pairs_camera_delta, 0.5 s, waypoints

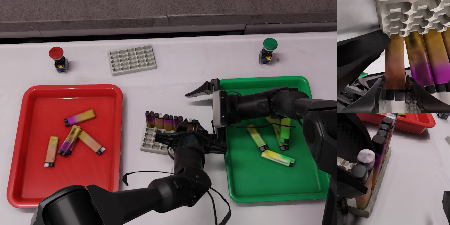R 57 8 925, -88 14 45, -6 -98 20, 100. L 52 31 872, 5 -49 87, -98 -21 -6, 21. Camera 871, 0 -43 -90

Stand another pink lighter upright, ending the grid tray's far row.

R: position x=+3 y=+3 z=+4 rotation rx=-0.3 ry=+1.3 rz=-0.6 grip=+1 | L: position x=+0 y=+0 z=+0 rotation rx=+0.0 ry=+0.0 rz=+0.2 grip=+15
